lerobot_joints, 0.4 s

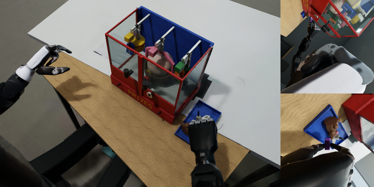R joints -38 -52 46 13 -58 -13 -14, 533 -266 80, 51 16 -85, 43 80 41, 12, tips -22 111 162, -23 144 179, -27 98 112, -47 103 114, -63 103 107. L joints 3 27 -4 -32 21 5 12, 376 196 206, 40 -91 4, 64 32 70, 47, tips 48 103 159, 50 172 163, 42 111 102, 62 113 95, 78 117 89. Camera 156 -340 821, 40 37 -84, 68 -74 0
{"right_j1.pos": -38.4, "right_j2.pos": -52.4, "right_j3.pos": 46.3, "right_j4.pos": 13.1, "right_j5.pos": -57.8, "right_j6.pos": -13.0, "right_j7.pos": -14.4, "right_grip.pos": 17, "right_thumb_x.pos": -21.6, "right_thumb_y.pos": 110.9, "right_thumb_z.pos": 161.6, "right_index_x.pos": -23.0, "right_index_y.pos": 143.9, "right_index_z.pos": 179.0, "right_middle_x.pos": -27.0, "right_middle_y.pos": 97.7, "right_middle_z.pos": 112.0, "right_ring_x.pos": -46.5, "right_ring_y.pos": 102.7, "right_ring_z.pos": 113.6, "right_little_x.pos": -63.5, "right_little_y.pos": 102.8, "right_little_z.pos": 107.3, "left_j1.pos": 2.5, "left_j2.pos": 27.2, "left_j3.pos": -4.2, "left_j4.pos": -32.3, "left_j5.pos": 20.6, "left_j6.pos": 4.9, "left_j7.pos": 11.9, "left_grip.pos": 64, "left_thumb_x.pos": 48.2, "left_thumb_y.pos": 102.8, "left_thumb_z.pos": 158.8, "left_index_x.pos": 49.5, "left_index_y.pos": 171.9, "left_index_z.pos": 162.9, "left_middle_x.pos": 41.9, "left_middle_y.pos": 110.8, "left_middle_z.pos": 102.4, "left_ring_x.pos": 61.7, "left_ring_y.pos": 113.0, "left_ring_z.pos": 95.2, "left_little_x.pos": 77.5, "left_little_y.pos": 117.3, "left_little_z.pos": 89.1}

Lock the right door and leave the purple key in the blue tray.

{"right_j1.pos": -41.2, "right_j2.pos": -51.1, "right_j3.pos": 53.2, "right_j4.pos": 20.1, "right_j5.pos": -53.3, "right_j6.pos": -12.5, "right_j7.pos": -20.8, "right_grip.pos": 0, "right_thumb_x.pos": -21.6, "right_thumb_y.pos": 110.8, "right_thumb_z.pos": 161.7, "right_index_x.pos": -23.1, "right_index_y.pos": 144.2, "right_index_z.pos": 179.1, "right_middle_x.pos": -27.0, "right_middle_y.pos": 97.7, "right_middle_z.pos": 112.0, "right_ring_x.pos": -46.5, "right_ring_y.pos": 102.7, "right_ring_z.pos": 113.6, "right_little_x.pos": -63.4, "right_little_y.pos": 102.8, "right_little_z.pos": 107.1, "left_j1.pos": 2.5, "left_j2.pos": 27.2, "left_j3.pos": -4.2, "left_j4.pos": -32.3, "left_j5.pos": 20.6, "left_j6.pos": 4.9, "left_j7.pos": 11.9, "left_grip.pos": 72, "left_thumb_x.pos": 48.2, "left_thumb_y.pos": 103.3, "left_thumb_z.pos": 158.7, "left_index_x.pos": 49.5, "left_index_y.pos": 171.7, "left_index_z.pos": 163.0, "left_middle_x.pos": 41.9, "left_middle_y.pos": 110.8, "left_middle_z.pos": 102.4, "left_ring_x.pos": 61.7, "left_ring_y.pos": 113.0, "left_ring_z.pos": 95.2, "left_little_x.pos": 77.5, "left_little_y.pos": 117.3, "left_little_z.pos": 89.1}
